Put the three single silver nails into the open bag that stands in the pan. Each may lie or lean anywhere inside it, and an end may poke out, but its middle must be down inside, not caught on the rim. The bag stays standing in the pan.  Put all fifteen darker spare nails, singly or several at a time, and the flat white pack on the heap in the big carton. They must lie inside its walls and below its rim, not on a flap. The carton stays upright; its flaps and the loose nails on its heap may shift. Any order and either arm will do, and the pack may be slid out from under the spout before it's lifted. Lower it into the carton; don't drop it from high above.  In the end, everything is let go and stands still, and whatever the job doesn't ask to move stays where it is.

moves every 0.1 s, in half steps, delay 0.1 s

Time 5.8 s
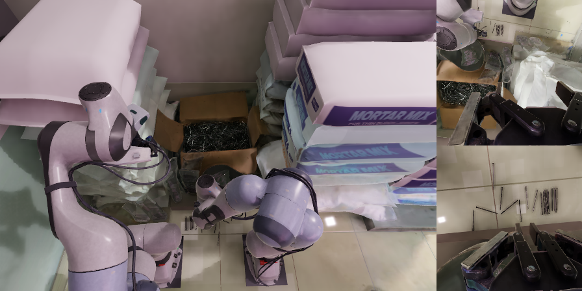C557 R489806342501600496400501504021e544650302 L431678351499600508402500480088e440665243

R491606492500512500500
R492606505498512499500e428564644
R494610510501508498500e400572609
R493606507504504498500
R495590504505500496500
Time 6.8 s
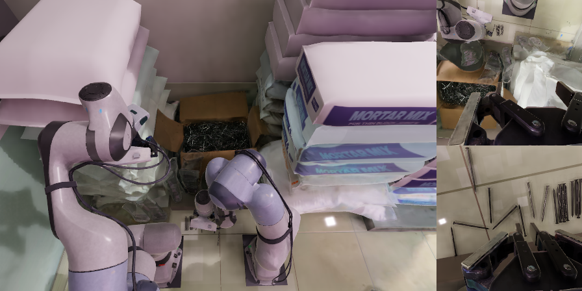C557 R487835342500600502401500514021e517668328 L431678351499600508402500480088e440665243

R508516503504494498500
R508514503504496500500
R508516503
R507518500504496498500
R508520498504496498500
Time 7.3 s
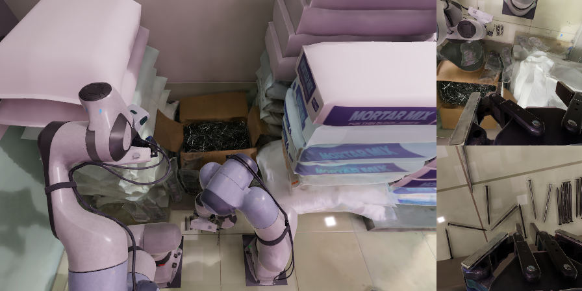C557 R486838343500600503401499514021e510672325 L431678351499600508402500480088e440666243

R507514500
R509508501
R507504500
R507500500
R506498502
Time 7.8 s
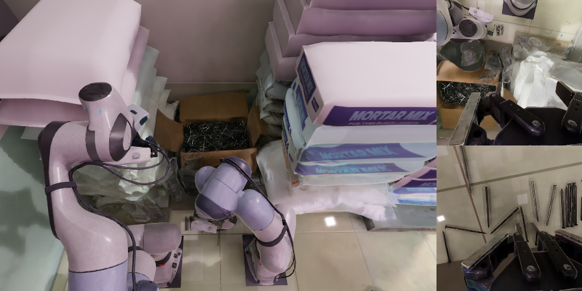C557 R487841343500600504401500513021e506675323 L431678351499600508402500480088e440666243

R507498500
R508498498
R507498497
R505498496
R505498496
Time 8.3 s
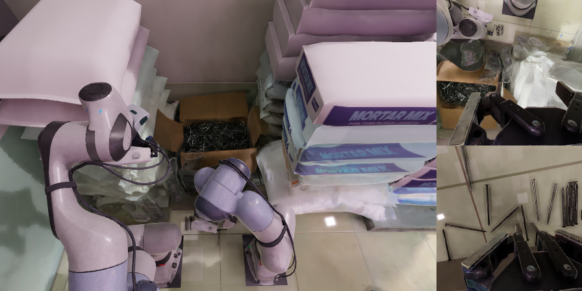C557 R487841343501600505401500512020e506675322 L431678351499600508402500480088e440666243

R504498498
R504498498
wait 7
R496504502
R493508503
R493510503
R493514503
R493516503
R493516503
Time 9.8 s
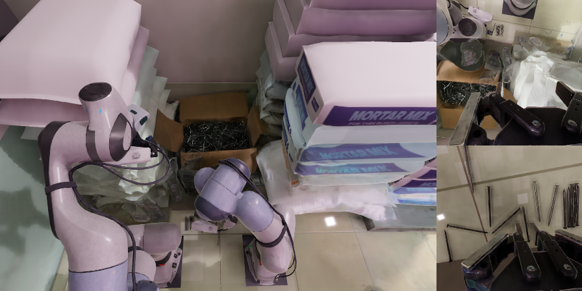C557 R487841343500600505401500512020e505675322 L431678351499600508402500480088e440666243

R494518506
R493518507
R490518508
R490518508
R487518509
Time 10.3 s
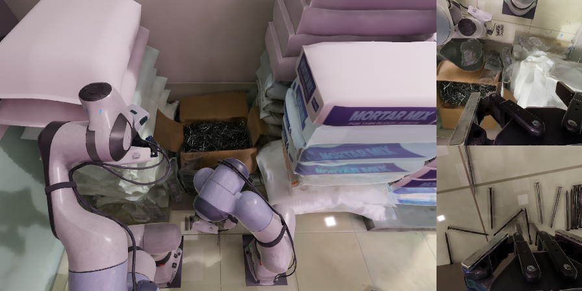C557 R488842342500600504401500512020e505676322 L431678351499600508402500480088e440666243

R487518509
R487520509
R489520510
R489518510
R489516510
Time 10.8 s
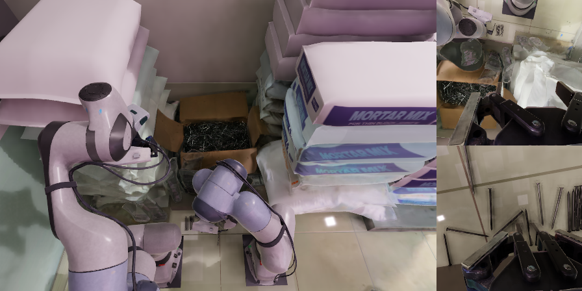C557 R488843342500600504401500512020e503677322 L431678351499600508402500480088e440666243

R489514510
R487512509
R490512508
R492510505
R496506502
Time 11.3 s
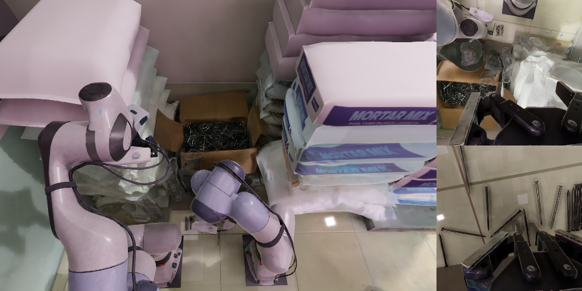C557 R487844343500600505401500512020e502679322 L431678351499600508402500480088e440666243

R499504502
R502504501
R502504501
R502504501
R502504501501500498479
R502504501501500498479
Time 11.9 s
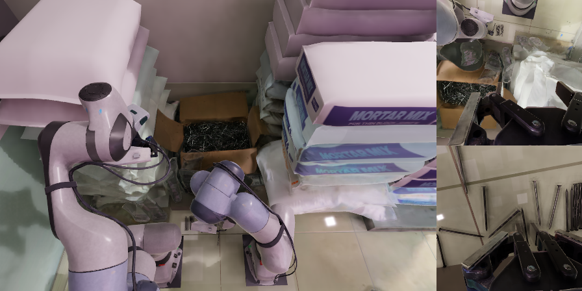C557 R486844343500600505401500512019e501679321 L431678351499600508402500480088e440666243

R503504499499498497481
R508504498
R508504498
R508504498
R508504498
R508504498
R508504498
R508504498
R508504498
R508504498
R508504498
R508504498
R508488498
R508474498
R508432495495498497498
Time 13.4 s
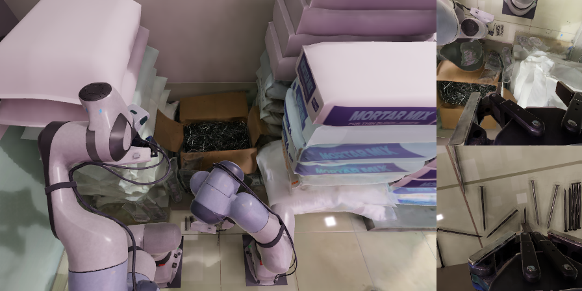C557 R486844343500600505401499512002e503678322 L431678351499600508402500480088e440666243

R507390493489498498498
R506360494488498500498
R511338509489496502498e722364520
R524362518e676388488
R539400513
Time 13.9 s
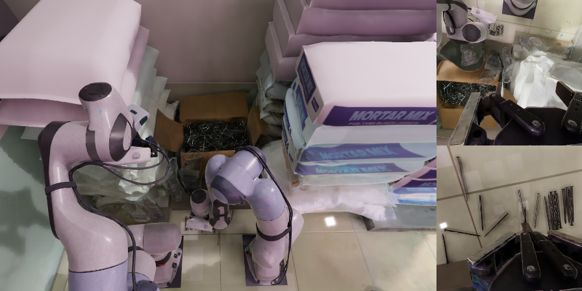C557 R482834341500600496401501514002e520669333 L431678351499600508402500480088e440666243

R541440502505494496498
R532466494505496496498
R525474494505496496498
R519474500504496498498
R517474504506496499498
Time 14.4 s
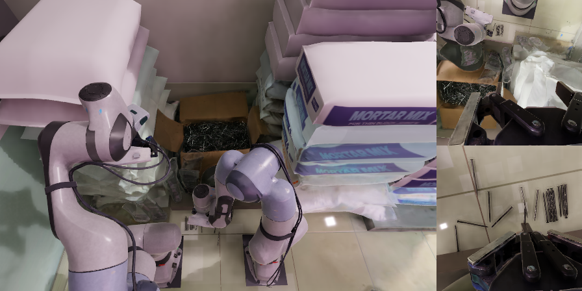C557 R485827341500600495401501513002e531662331 L431678351499600508402500480088e440666243

R515472507506496499498
R511474512507498500498
R508476514507498500498
R501482513
R499492509
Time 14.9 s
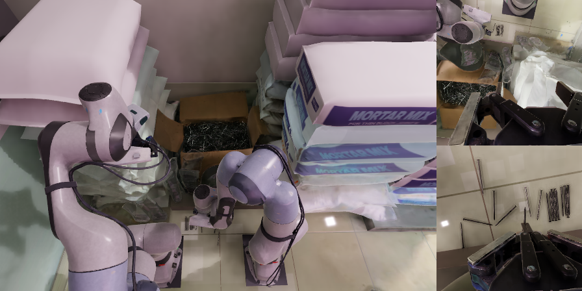C557 R487824341501600497401502512002e533660329 L431678351499600508402500480088e440666243

R498500503
R496506500
R496508500
R496508500
R496508500
R496508500
R496508500
R496508500
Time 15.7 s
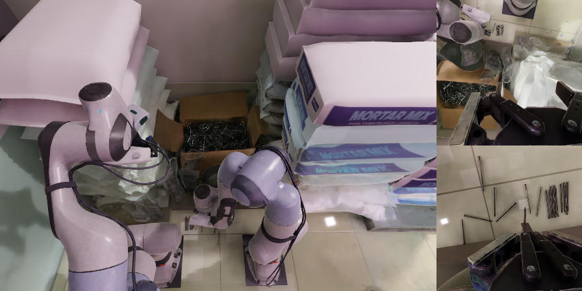C557 R487822342501600499401501512002e534659327 L431678351499600508402500480088e440666243

R496508500
R496508500
R494506501
R494504501
R493502503
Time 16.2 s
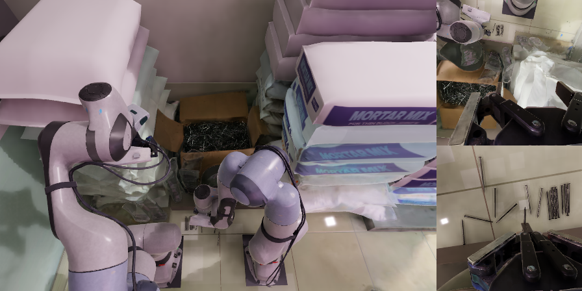C557 R487823342502600498401502511002e534659327 L431678351499600508402500480088e440666243

R496500502
hold
hold
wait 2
R501464503500500496498
R501430506501500491498
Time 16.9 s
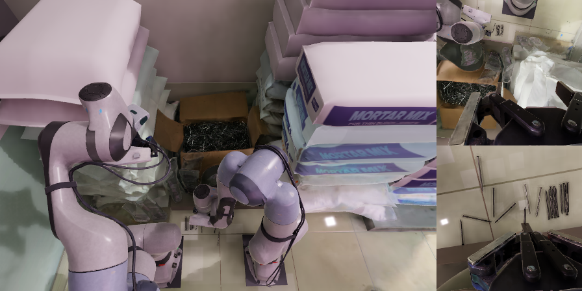C557 R486823342501600498401502512002e534659327 L431678351499600508402500480088e440666243

R506388520502500485498
R516354539507498481498
R527344565513496480498
R535346579515496481498
R534366595510496488498
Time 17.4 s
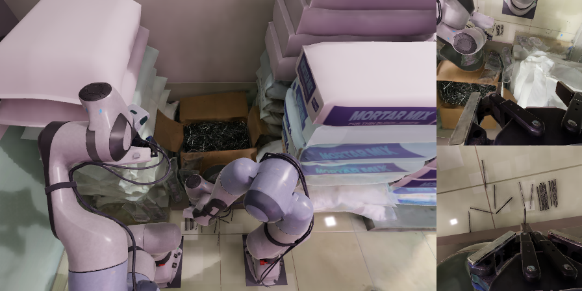C557 R484806347509600497401509513002e542652314 L431678351499600508402500480088e440666243

R531388605506498494498
R528422605502498501498
R524448600
R520466588
R515476585496498502498
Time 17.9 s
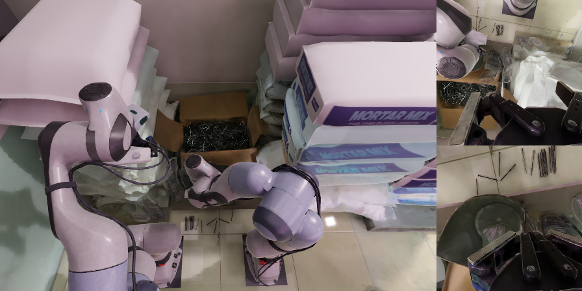C557 R487789367511599503401510513002e547649303 L431678351499600508402500480088e440666243

R509482586
R505488589494496501498
R506492591494496501498
R505494596493496503498
R506494594494496501498
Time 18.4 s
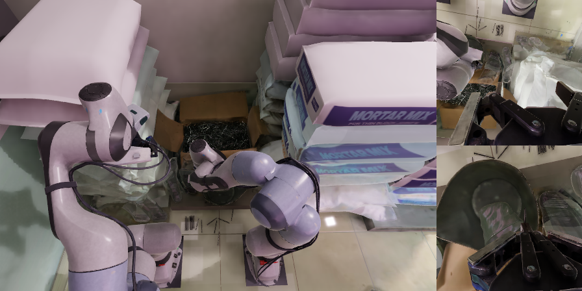C557 R489785384508600505401508514002e548650310 L431678351499600508402500480088e440666243

R506492594494496501498
R505492596494496501498
R504490595494496501498
R504490595494494501498
R503488596494494501498
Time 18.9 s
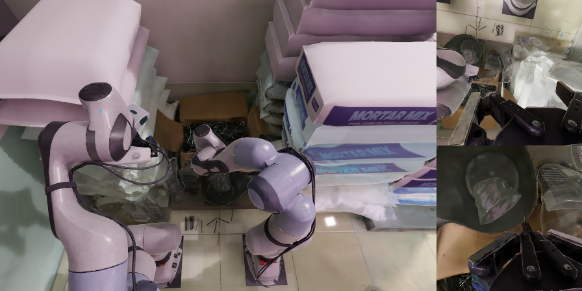C557 R490783402506600505401505514002e547653320 L431678351499600508402500480088e440666243

R504490595496494502498
R504488598496494502498
R504488598496496502498
R504488598496496502498
R503492596495494504498
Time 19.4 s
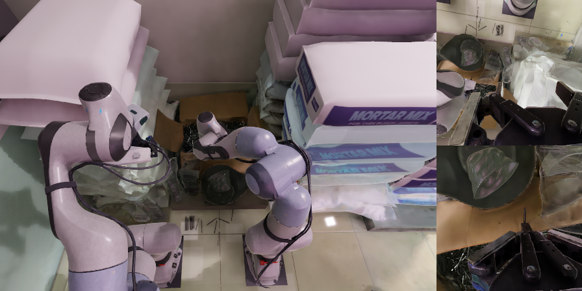C557 R492780420504600506401503514002e548657331 L431678351499600508402500480088e440666243

R502494598495494504498
R502496598495494504498
R503512596496494502498
R501526595496494502498
R499534587496494502498
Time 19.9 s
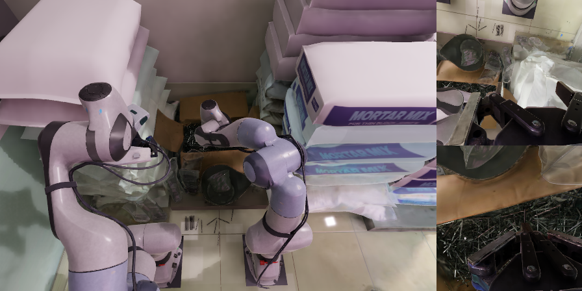C557 R493780438502600507401501514002e548663342 L431678351499600508402500480088e440666243

R499552573494494501498
R497562560494496501498
R497560546494496501498
R495554535494494501498
R491544525497494501498
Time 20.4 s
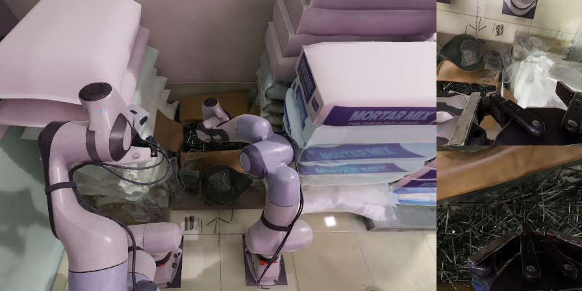C557 R494791449501600505401501514002e547672353 L431678351499600508402500480088e440666243

R490534520
R490526515
R492514512
R492510512
R494508510
